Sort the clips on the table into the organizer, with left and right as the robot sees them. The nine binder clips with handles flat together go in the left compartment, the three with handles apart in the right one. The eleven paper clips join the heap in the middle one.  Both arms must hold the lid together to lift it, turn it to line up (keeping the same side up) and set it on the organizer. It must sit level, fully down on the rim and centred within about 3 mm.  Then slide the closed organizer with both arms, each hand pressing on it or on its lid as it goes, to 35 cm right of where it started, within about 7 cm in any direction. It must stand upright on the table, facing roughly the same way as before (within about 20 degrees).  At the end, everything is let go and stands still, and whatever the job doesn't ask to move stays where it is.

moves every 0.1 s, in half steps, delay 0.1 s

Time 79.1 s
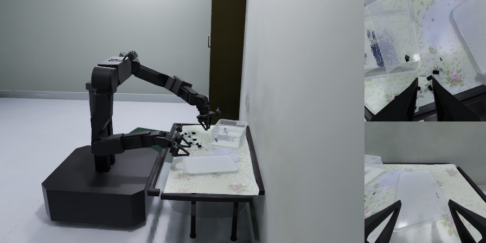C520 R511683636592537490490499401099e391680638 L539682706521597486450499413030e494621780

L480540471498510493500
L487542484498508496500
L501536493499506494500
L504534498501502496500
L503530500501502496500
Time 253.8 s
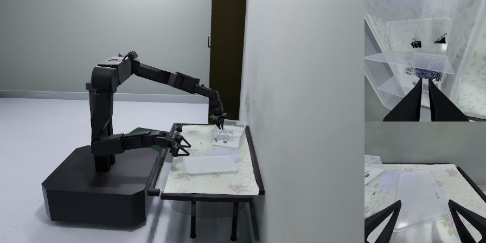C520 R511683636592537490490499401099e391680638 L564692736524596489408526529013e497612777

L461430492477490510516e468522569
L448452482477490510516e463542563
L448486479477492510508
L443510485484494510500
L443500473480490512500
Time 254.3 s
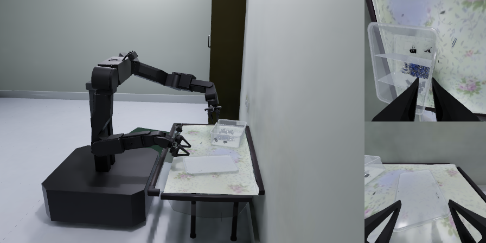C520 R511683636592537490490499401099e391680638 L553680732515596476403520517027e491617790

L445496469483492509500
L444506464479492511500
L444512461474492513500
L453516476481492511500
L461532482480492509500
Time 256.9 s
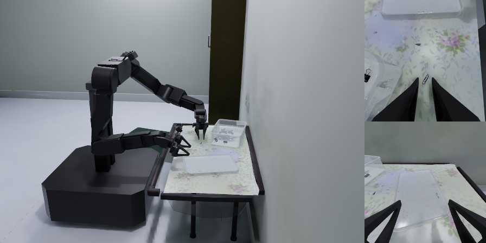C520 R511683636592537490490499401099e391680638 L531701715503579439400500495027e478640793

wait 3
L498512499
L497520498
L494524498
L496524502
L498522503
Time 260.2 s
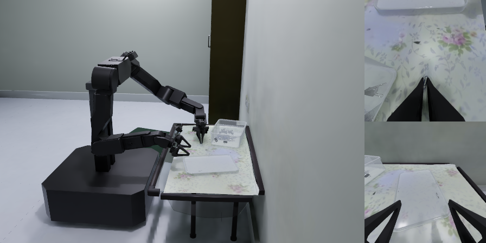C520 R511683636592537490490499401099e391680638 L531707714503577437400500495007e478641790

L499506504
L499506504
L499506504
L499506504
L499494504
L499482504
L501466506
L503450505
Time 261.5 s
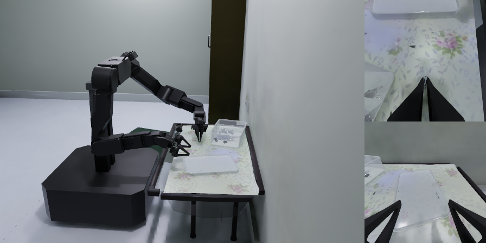C520 R511683636592537490490499401099e391680638 L528703712500579439400498497007e478641791

L514480514
L511486511
L508488503
L506492499
L504494498
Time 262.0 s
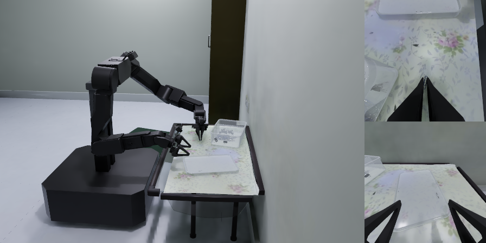C520 R511683636592537490490499401099e391680638 L529702714502579439400499496007e478641792

L504494501
L504494498
L504496501
hold
hold
hold
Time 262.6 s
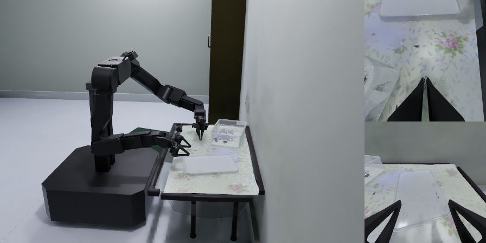C520 R511683636592537490490499401099e391680638 L530701714502579438400499496007e478640793

L505488504501500498500
L508478506504502498500
L521450519513504493500
L533430526523506490500
L542416533528512484500
L544416535530514481500
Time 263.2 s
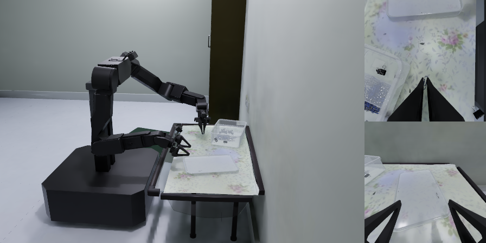C520 R511683636592537490490499401099e391680638 L535690719504586449400504499007e481634794

L540444539528514484500
L541470542526514487500
L537490540523508490500
L543502539520506491500
L550510540521508489500
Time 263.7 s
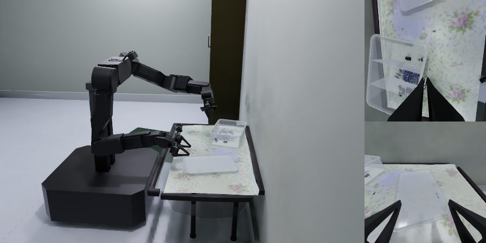C520 R511683636592537490490499401099e391680638 L546677729513594468402518512007e488621794

L550508534519506492500
L551514512519510489500
L559524503520512488500
L543548491516510492500
L533566490517508491500
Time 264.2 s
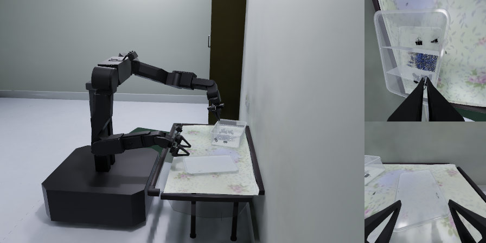C520 R511683636592537490490499401099e391680638 L562679738524595482407528523007e493613788

L514580488515508494500
L506584487512508497500
L504574488510506500500
L494572488506502505500
L492554494506500505500
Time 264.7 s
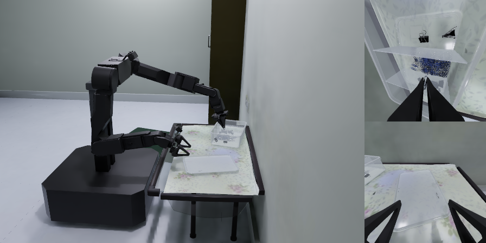C520 R511683636592537490490499401099e391680638 L569691737531594488411534530007e497613777

L486544499505502507500
L487536497503502505514
L487532494505502504506
L482520491
L477512490
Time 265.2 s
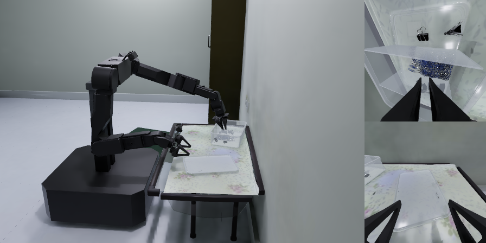C520 R511683636592537490490499401099e391680638 L570694738531595489410533529014e498614775

L472484493501498506500
L467460497497492508500
L463442511495486506500
L453438511495482509500
L438466502495482509517
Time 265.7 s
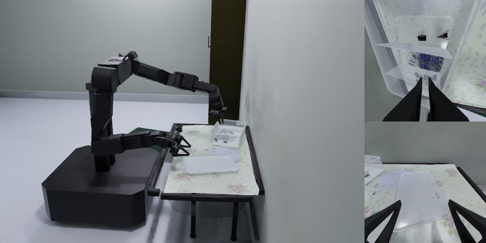C520 R511683636592537490490499401099e391680638 L564682738527596492406528521013e495615783

L426494497494482511518e453574547
L424514499494486511510e455570538
L426522497493484509500
L423516500497484508500
L415520501497486508500
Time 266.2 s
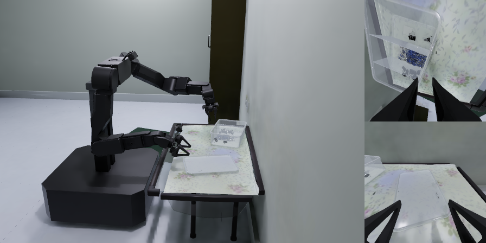C520 R511683636592537490490499401099e391680638 L549677739521597492402521501029e485626794

L436522498497492508500e471510536
L440526498495492506500e474500536
L432528505499486507500
L418532501497486508500
L430542495497494510500
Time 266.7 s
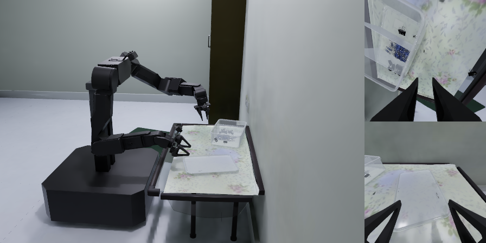C520 R511683636592537490490499401099e391680638 L535679741519598491403517485029e477629804

L434536496495492509500e478498528
L437530499493482505500e476492534
L417540511501488508500
L433536498498494509500
L428542491494494511500
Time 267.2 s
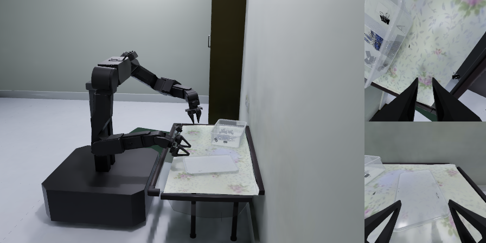C520 R511683636592537490490499401099e391680638 L521685741516598489405512470029e469631812

L429538500494484508500e467506525
L415544507493482509500e461506530
L429536505498494509500
L434538496498496509500
L444534494497492508500
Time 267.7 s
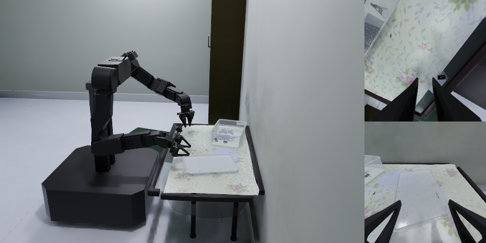C520 R511683636592537490490499401099e391680638 L509691742514598485410506457029e462633817

L442536500497494508500
L451532504498494506500e483500512
L459526503499496504500e490496510
L463524504501500506500
L476516499
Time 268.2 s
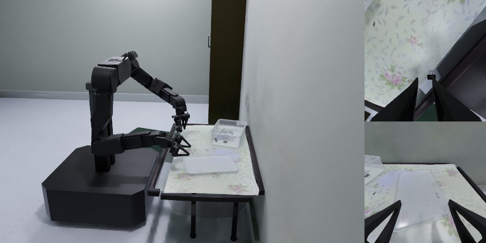C520 R511683636592537490490499401099e391680638 L501695742513598483413503451029e458634819

L472522500
L470526502501498506500
L468528502501498506500
L468528502501498506500
L473526502
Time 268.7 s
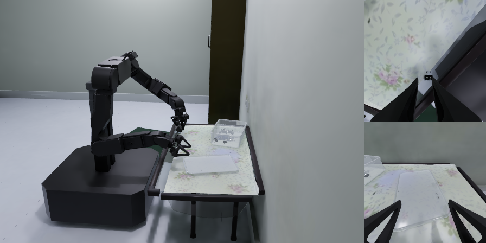C520 R511683636592537490490499401099e391680638 L499697741512597481414501449029e457635819

L476522501e499500502
L479518501e502498501
L482514504
L493506499
L493506499
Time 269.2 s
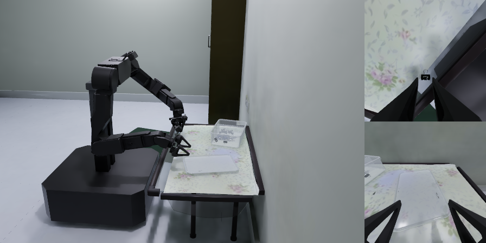C520 R511683636592537490490499401099e391680638 L496699742511598482414500448029e456635819

L493506499
L494506498
L496504499
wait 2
L500510500
L503516502
